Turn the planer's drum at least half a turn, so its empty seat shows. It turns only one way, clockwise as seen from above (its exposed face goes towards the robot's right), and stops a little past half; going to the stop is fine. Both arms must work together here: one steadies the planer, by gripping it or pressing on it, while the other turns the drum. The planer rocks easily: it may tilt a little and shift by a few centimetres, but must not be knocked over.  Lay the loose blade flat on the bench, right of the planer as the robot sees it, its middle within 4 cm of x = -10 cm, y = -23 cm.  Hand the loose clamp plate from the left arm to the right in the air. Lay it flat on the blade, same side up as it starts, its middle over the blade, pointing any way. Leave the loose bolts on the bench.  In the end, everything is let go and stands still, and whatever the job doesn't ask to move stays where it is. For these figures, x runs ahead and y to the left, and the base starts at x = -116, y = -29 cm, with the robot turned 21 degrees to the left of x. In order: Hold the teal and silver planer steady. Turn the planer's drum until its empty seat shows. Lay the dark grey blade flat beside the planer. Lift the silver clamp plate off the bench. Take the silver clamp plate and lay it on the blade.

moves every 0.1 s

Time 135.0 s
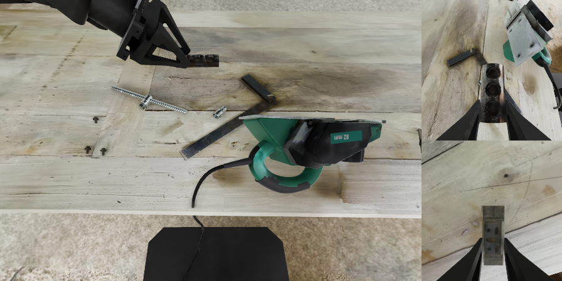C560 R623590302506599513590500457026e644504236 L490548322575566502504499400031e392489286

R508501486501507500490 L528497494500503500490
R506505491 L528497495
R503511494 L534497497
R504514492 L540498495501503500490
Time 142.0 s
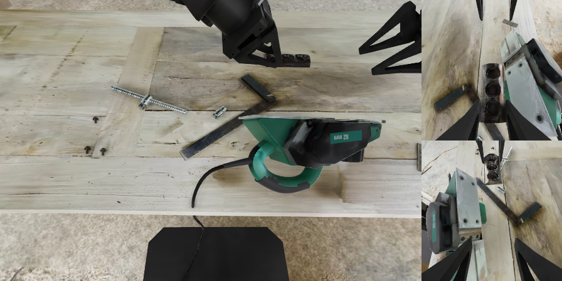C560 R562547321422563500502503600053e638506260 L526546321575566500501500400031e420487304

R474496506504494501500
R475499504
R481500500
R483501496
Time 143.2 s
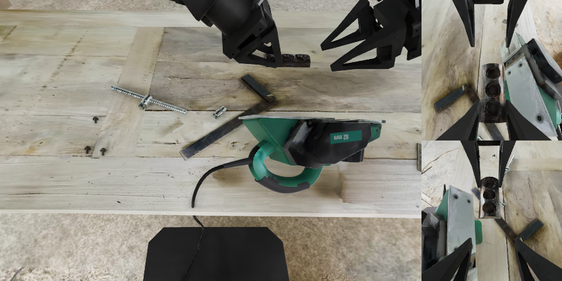C560 R547547323422562499500501600053e634507269 L526546321575566500501500400031e420487304

R494501497e500507501
R496501497e500507500
R496500498
R497498499
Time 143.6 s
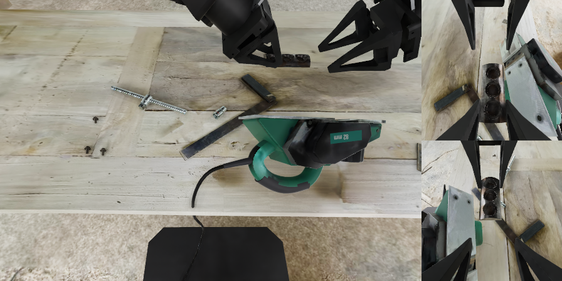C560 R546548322422562499500501600053e634509269 L526546321575566500501500400031e420487304

R497498498
R497498499
R497498499
R497498499
R497498499
R498499499
R498499498
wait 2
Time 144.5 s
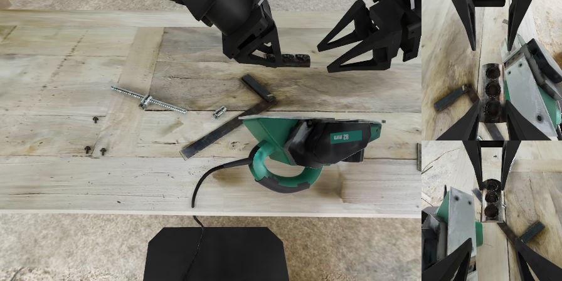C560 R546547322422562499499500600053e634509270 L526546321575566500501500400031e420487304

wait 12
R494503500
R487504500
R482504498
R483505496
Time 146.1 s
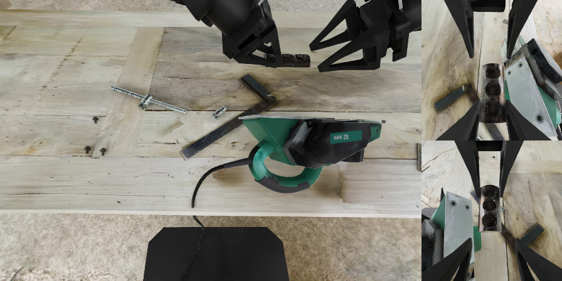C560 R542547323422562500500499600053e633509271 L526546321575566500501500400031e420487304

R487506496
R490505497
R490504498
R490504498
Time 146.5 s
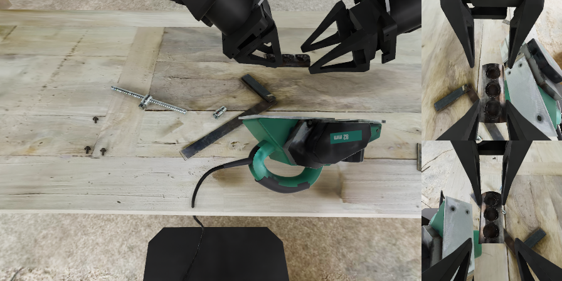C560 R538548322422562500499499600053e632510273 L526546321575566500501500400031e420487304

R491504498
R491504498
R493504498
R495504498
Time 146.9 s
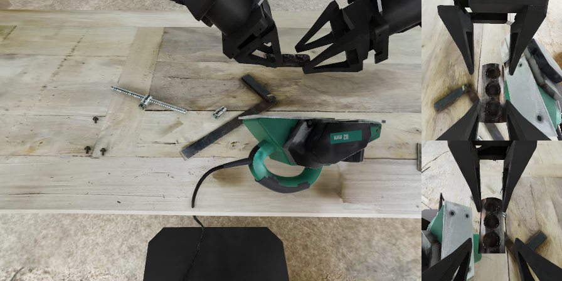C560 R536548322422562500499499600053e631510275 L526546321575566500501500400031e420487304

R497504498
R498504499499499501465
R498504498499499501465
R498504500499500500478
